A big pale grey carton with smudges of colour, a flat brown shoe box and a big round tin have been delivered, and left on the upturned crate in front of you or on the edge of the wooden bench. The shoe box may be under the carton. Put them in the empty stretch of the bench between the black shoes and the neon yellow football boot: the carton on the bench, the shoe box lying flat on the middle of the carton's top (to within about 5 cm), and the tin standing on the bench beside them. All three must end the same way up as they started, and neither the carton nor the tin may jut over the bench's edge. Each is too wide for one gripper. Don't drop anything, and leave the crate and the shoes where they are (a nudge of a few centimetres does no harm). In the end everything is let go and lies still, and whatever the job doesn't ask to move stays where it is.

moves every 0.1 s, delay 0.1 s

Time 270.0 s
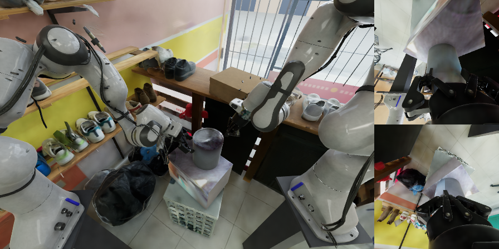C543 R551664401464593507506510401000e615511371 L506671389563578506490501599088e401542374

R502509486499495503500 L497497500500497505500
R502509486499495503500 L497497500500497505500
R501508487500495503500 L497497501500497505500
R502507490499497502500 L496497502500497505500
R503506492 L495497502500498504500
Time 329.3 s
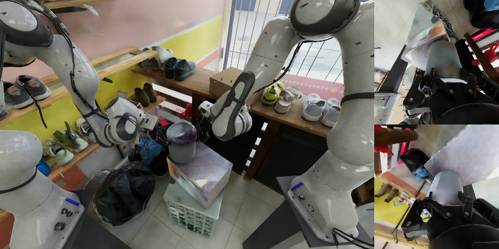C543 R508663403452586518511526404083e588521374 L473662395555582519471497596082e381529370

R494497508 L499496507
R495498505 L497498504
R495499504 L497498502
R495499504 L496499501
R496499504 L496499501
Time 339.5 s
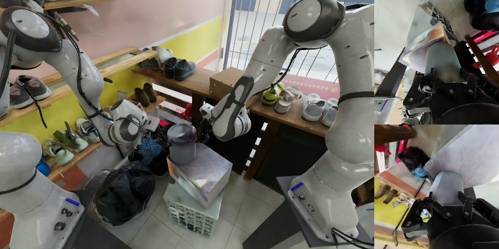C543 R508669405450585516512525404083e590527380 L474669397553583517472499596082e384532372

R488502499 L512503502
R488502499 L512503502
R488502499 L512503502
R488502499 L512503502
R488502499 L512503502
R488502499 L512503502
R488502499 L512502502
R487501499 L512502502
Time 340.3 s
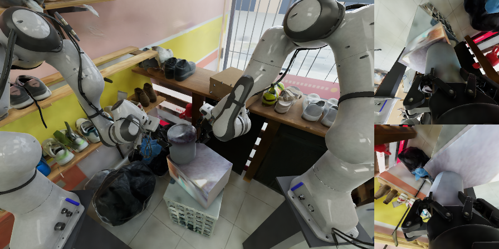C543 R508669405450585516511525404083e590527380 L474669397553583517471499596082e384532372

R487501499 L512502502
R487501499 L512502502
R487501499 L512502502
R479495496499499501500 L520494503501500497500
R470488493500498504500 L527487505502500495500
R463480494501497505500 L534479508503500493500
R455471494502497507500 L541471511505500492500
R454465496503497508500 L542465512505500491500
R452458497503497508500 L544458514506500491500
R451452496503498507500 L543452512506500491500
R450447493503498507500 L542447510505501491500
R448448482502499506500 L539449499504501492500
R445451471502499505500 L537452488503501493500
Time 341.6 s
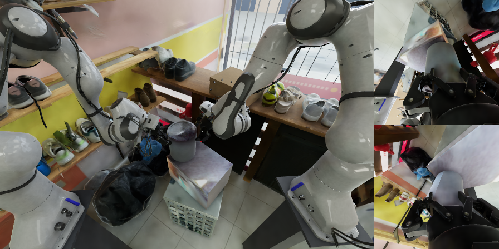C543 R508665407450585518512527405083e590525378 L474665400554582519471497596082e384530371

R448457461501499504500 L540458478502501495500
R452462455501499504500 L544463472502501495500
R463465458501499504500 L555465475502501495500
R473468464502499504500 L565465481503501495500
R481469474502499505500 L574464491504501494500e545487484
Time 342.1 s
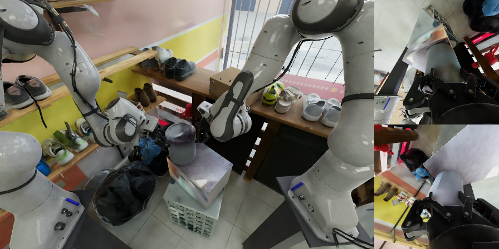C543 R508662399454587518513527405083e586519371 L473663391551584517470498595083e386525368

R486470482502499506500 L579462499505501492500e544490485
R500500500500500500500 L500500500500500500500
R500500500 L500500500
R493498501 L494499501
R491497497 L493500501
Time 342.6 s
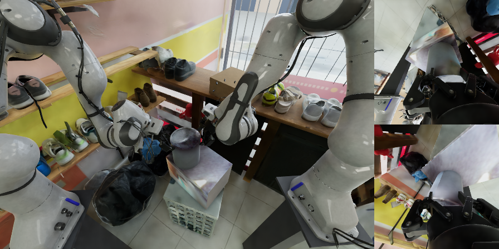C543 R514662396456588518513526404083e587517370 L478663387550585516471499596082e393524366

R490497495 L494499500
R489497494 L494499500
R489497494 L494499500
R489497494 L494499500
R490497494 L494499500
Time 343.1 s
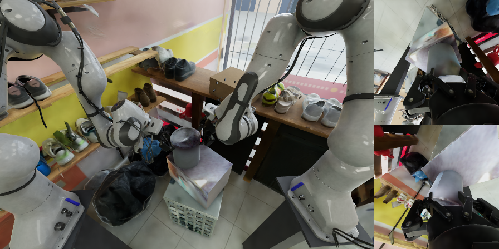C543 R514662396456588519513527405083e587517370 L478663387550585517470499596082e393524366

R491497495 L495499499
R492498496 L496499499
R494499497 L498499500
R494499497
R495499497
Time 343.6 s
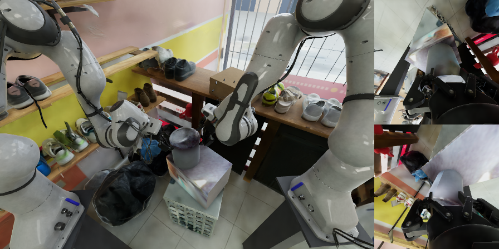C543 R512662396455587519514527405083e586517370 L476663387550585517470499595082e392524366

R495499497
R495499497
R495499497
R502500499499500500506 L494502498499501500506
R507502500499500500506 L488503496499501500506
R509502501499500500505 L488503496499501501505
R509507502 L492506497
R509510503498503500500 L498508499
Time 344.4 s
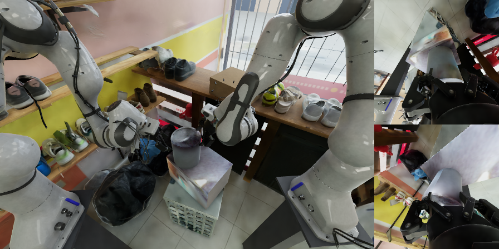C543 R512662395455587518516528405089e587517370 L473664387550585516470499595088e390524366

R509513503498503500500 L502510499
R509515503497504499500 L503512500499501501500
R508518503497504499500 L504514500
R508521502496504499500 L506516499
R508524502496504498500 L507517500
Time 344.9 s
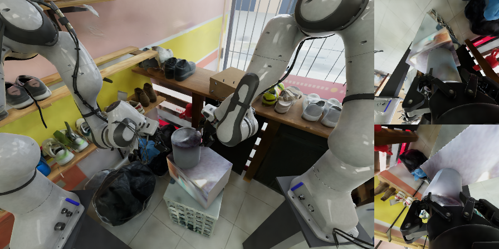C543 R512662394454587518516528405089e586518370 L472665387549586516469499595088e390524367

R507524501496504498500 L508515501
R507523501496504498500 L509512502
R507523501496504498500 L508510502
R507523501496504498500 L508509502
R507523501496504498500 L507509502
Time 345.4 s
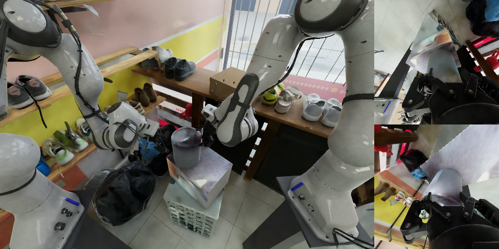C543 R512662395454587518515528405089e586518370 L472667386549586515469500595088e391526368

R507523501496504498500 L507509502
R507523501496504498500 L507508501
R507523501496504498500 L505506501
R507523501496504498500 L502504501
R507523501496504498500 L500501502
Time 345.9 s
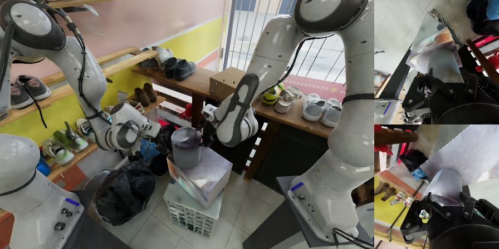C543 R512662395454587518515528405089e586518370 L474669386549586515471500596088e392528369

R507523501496504498500 L498500501
R507523501496504498500 L498498501
R507523501496504498500 L498498500
R507523501496504498500 L498498500
R507523501496504498500 L498499499
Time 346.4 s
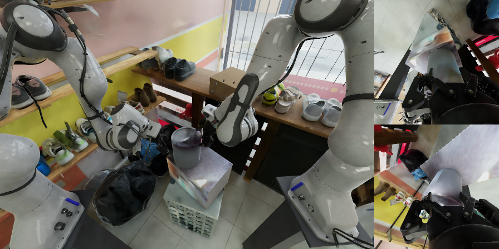C543 R512662395454587518515528405089e586518370 L474669387549586515471500596088e392528369

R507523501496504498500 L498499499
R507523501496504498500 L499498499
R507523501496504498500 L499498498
R507523501496504498500 L499498498
R500500500500500500500 L500500500
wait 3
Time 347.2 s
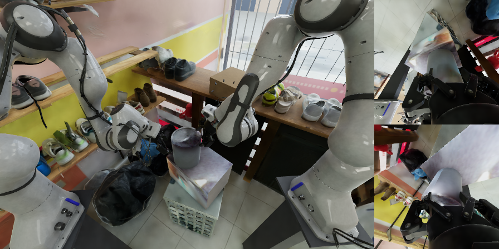C543 R512662394454587518516528405089e587518370 L474669387549586515471500596088e392528369

hold
R511500503
R520499505
R523499506
R524505507499503499500
R521511506498504498500
R517514504498504498500
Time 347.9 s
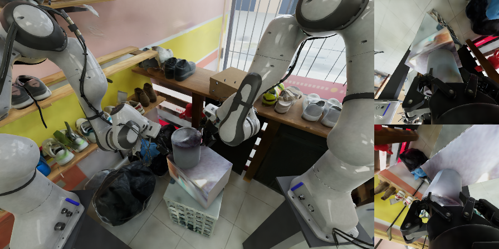C543 R513662395453587518516528405089e588518371 L474669387549586515471500596088e392528369

R515516504498504498500
R515516506498505497500
R515519506497505497500
R515522506496506496500
R515525506496506496500
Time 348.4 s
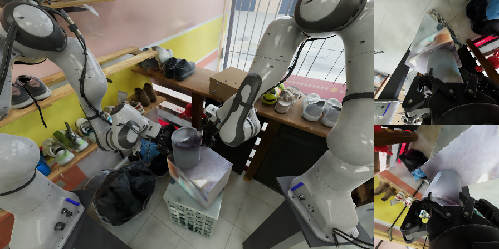C543 R514663395453587518515528405089e588519372 L474669387549586515471500596088e392528369

R515525506496506496500
R515525505496505496500
R515524505496505496500
R515524505496505495500
R515524504496504495500
R515524504496504495500
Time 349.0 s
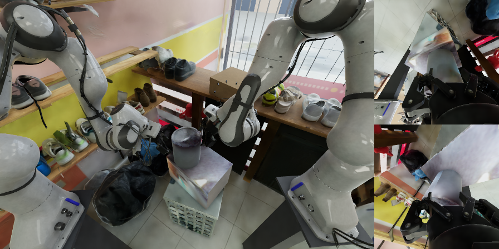C543 R514663395453586518514528405089e588519372 L474669387549586515470500596088e392528369

R515524504496504496500
R515524504496504496500
R515524504496504496500
R515524504496504496500
R515524504496504496500
R515524504496504496500
R515524504496504496500
R515524504496504496500
R500500500500500500500
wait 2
R503502502
R505503502
